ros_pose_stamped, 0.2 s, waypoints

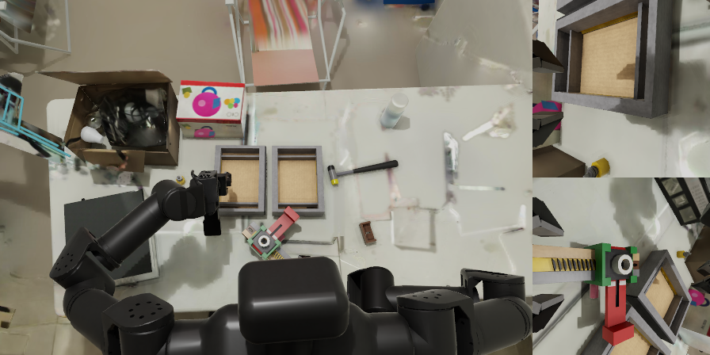R 185 -40 102, 52 49 -70, 69 -73 0, 63. L 457 172 126, 53 -3 -85, 1 100 -3, 43. Camera 36 23 1308, 33 0 -94, -3 -100 -1
right_pose: {position: {x: 0.1846, y: -0.0396, z: 0.1015}, orientation: {x: -0.857, y: -0.341, z: -0.359, w: 0.141}}
right_gripper: {position: 0.0634}
left_pose: {position: {x: 0.4573, y: 0.1724, z: 0.1259}, orientation: {x: 0.001, y: 0.961, z: -0.013, w: 0.276}}
left_gripper: {position: 0.0431}

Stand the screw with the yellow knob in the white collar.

right_pose: {position: {x: 0.1829, y: -0.0405, z: 0.0999}, orientation: {x: -0.858, y: -0.341, z: -0.359, w: 0.136}}
right_gripper: {position: 0.0639}
left_pose: {position: {x: 0.4625, y: 0.2078, z: 0.1199}, orientation: {x: -0.048, y: 0.961, z: 0.003, w: 0.270}}
left_gripper: {position: 0.0419}
